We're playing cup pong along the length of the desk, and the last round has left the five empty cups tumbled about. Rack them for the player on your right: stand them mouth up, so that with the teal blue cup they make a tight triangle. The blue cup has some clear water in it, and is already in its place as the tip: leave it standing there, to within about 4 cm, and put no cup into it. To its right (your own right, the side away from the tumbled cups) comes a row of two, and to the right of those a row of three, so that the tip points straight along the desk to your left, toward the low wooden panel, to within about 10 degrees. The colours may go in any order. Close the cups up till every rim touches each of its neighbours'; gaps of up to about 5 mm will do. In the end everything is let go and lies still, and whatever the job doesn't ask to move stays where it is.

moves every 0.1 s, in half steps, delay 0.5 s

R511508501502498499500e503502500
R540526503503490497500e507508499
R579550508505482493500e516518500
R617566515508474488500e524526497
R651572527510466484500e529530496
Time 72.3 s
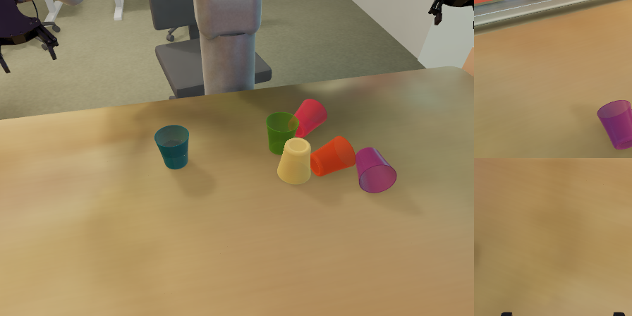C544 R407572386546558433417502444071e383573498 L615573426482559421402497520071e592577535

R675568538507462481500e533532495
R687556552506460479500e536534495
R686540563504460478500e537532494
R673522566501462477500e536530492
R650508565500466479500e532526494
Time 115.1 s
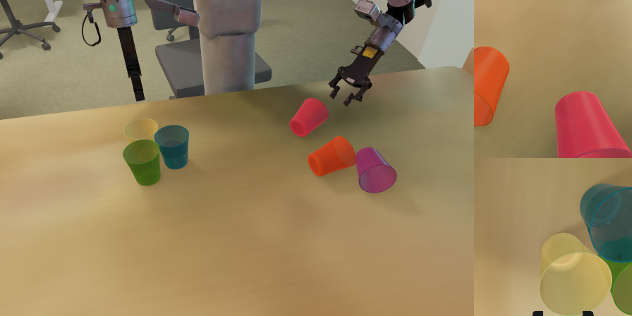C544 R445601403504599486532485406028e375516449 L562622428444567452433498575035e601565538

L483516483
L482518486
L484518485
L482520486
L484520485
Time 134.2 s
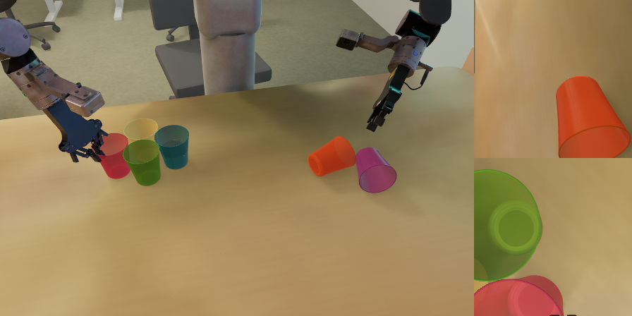C544 R426622375537593491447513416011e374530449 L572614393451548427500584555033e618543508

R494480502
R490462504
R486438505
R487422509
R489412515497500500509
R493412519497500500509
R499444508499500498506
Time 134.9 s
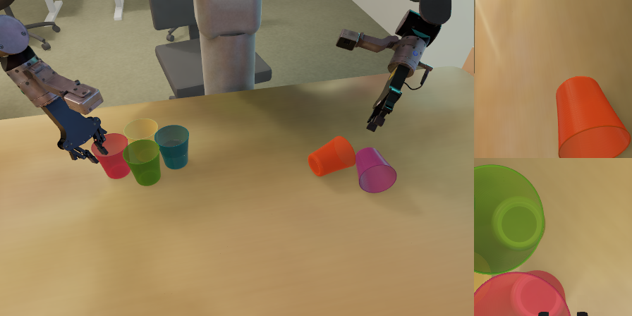C544 R425620376537593491447513416020e373529451 L572614393451548427500584555033e618543508

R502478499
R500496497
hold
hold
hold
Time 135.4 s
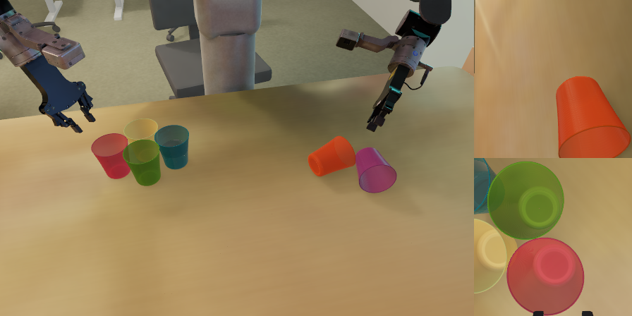C544 R422603380536593492447513416027e370526458 L572614393451548427500584555033e618543508

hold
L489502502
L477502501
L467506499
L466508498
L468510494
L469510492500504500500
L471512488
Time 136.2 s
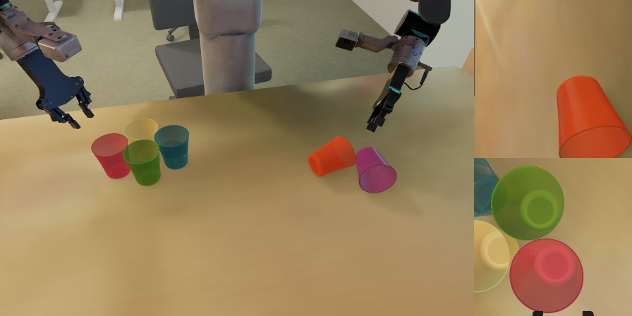C544 R422601380537593491447513416028e370526459 L572614392452548427500584555033e618543508

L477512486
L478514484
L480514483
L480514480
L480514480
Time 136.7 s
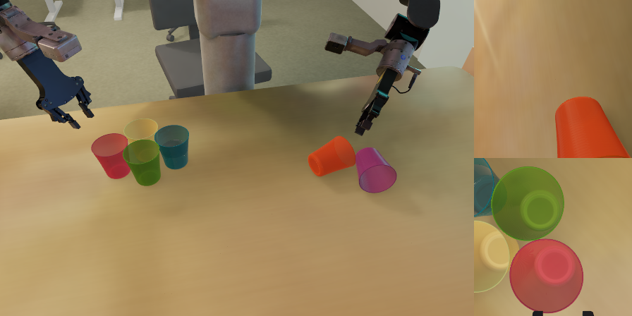C544 R422600380537593491447513416028e370526459 L565616391451548427500584555033e618545506

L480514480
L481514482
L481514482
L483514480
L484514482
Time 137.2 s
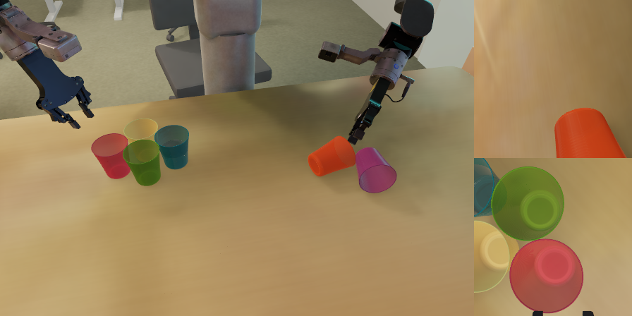C544 R422600380537593491447513416028e370526459 L561619387451548427500584555033e616550502

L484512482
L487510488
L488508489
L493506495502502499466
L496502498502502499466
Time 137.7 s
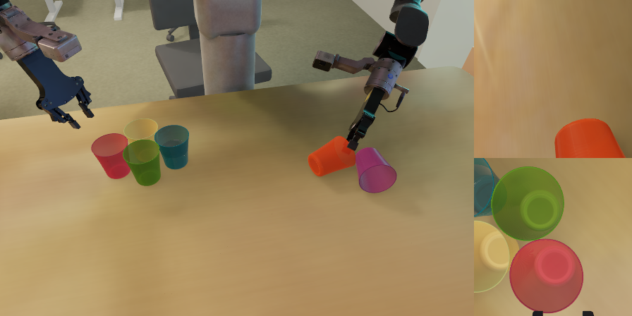C544 R422600380537593491447513416028e370526459 L557622382451548427500584555033e614555497

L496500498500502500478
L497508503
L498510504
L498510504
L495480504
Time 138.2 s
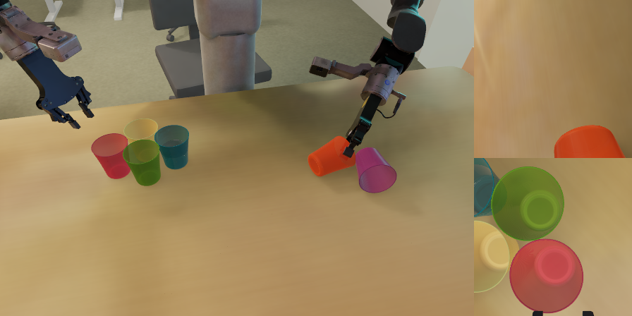C544 R422600380537593491447513416028e370526459 L555624379451548427501583555022e612557494

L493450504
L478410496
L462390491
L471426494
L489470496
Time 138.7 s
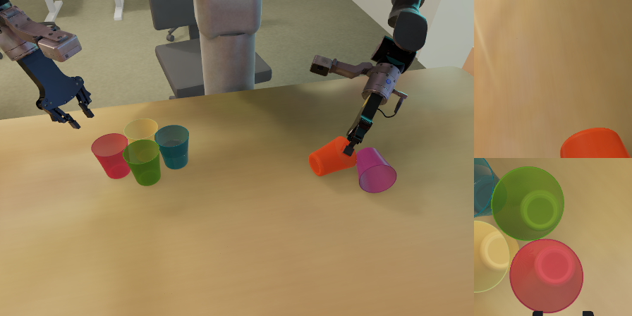C544 R422600380537593491447513416028e370526459 L555623379450548428501584555004e612556494

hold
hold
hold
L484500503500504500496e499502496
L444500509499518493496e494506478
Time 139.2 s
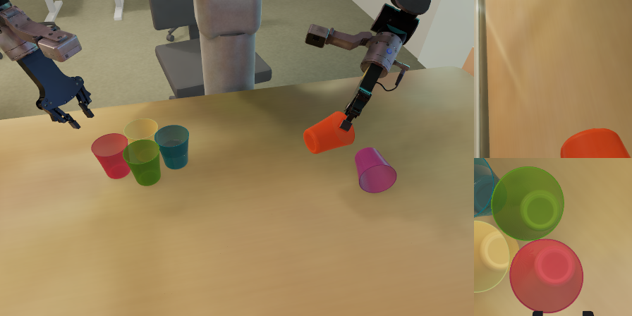C544 R422600380537593491447513416028e370526459 L550606378450548428501584555004e615551495

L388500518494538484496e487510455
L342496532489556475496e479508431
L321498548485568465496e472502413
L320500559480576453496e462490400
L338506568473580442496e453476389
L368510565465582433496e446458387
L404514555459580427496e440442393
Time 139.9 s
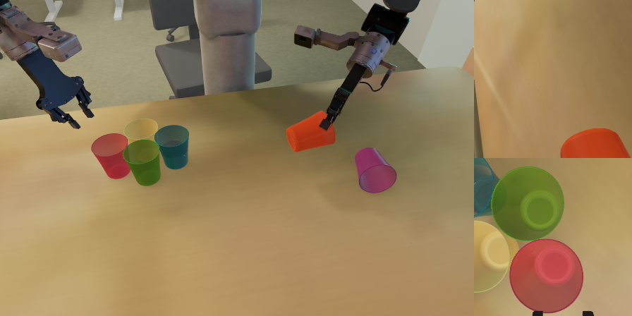C544 R422600380537593491447513416028e370526459 L540606380445551434513584553004e614552492

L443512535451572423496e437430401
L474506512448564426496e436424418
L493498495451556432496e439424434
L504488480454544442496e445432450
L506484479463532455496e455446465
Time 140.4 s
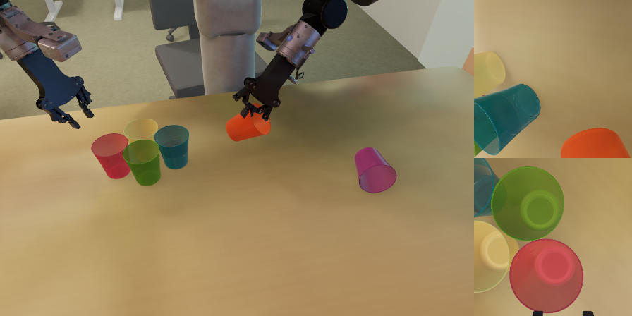C544 R422600380537593491447513416028e370526459 L500610396442573464578562500004e602547465

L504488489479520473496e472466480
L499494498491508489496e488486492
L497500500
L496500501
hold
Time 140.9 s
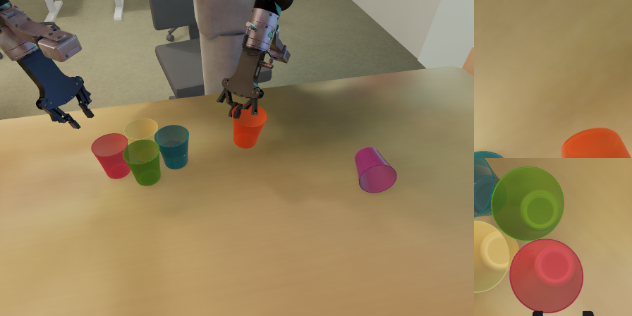C544 R422600380537593491447513416028e370526459 L496610396471582451584497445004e589531448

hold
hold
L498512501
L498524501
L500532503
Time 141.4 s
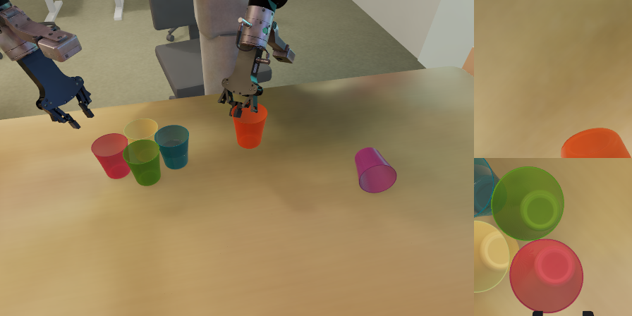C544 R422600380537593491447513416028e370526459 L497609395475581447580487442004e586527445

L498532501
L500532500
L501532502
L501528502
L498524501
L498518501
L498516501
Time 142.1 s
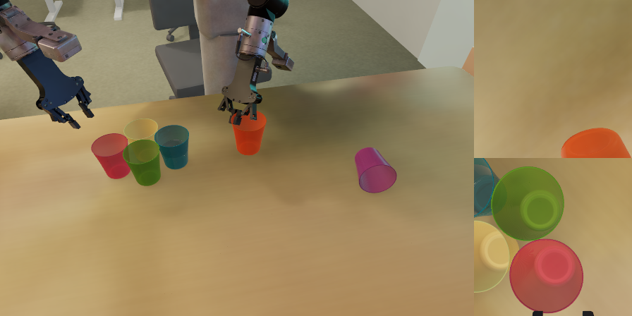C544 R422600380537593491447513416028e370526459 L496615395474581447580487441004e585530445

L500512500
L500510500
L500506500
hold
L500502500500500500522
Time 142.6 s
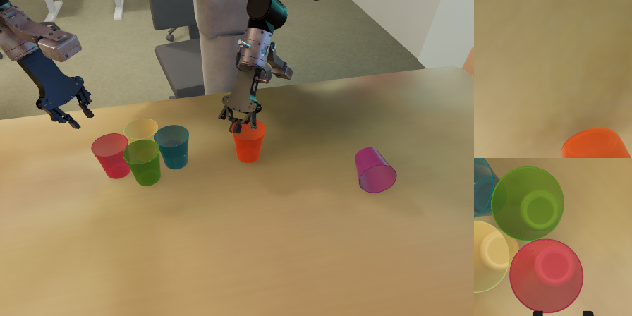C544 R422600380537593491447513416028e370526459 L496620395475581447580487441004e584533445

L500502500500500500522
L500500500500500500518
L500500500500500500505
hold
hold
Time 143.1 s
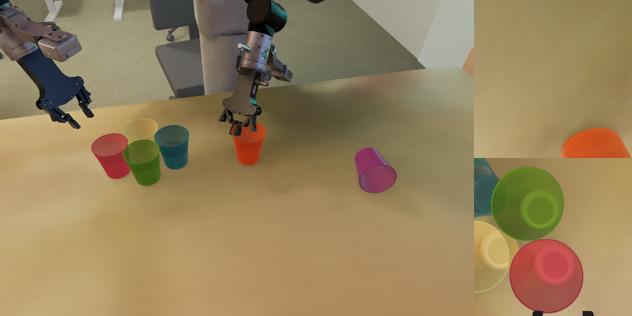C544 R422600380537593491447513416028e370526459 L497622395475581447580487441006e583534444

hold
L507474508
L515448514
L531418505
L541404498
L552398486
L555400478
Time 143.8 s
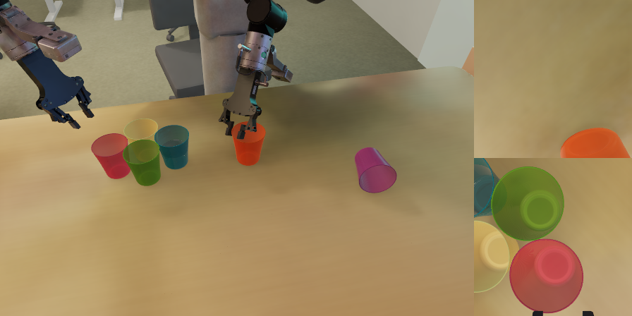C544 R422600380537593491447513416028e370526459 L497621395475581447580487441025e584533445

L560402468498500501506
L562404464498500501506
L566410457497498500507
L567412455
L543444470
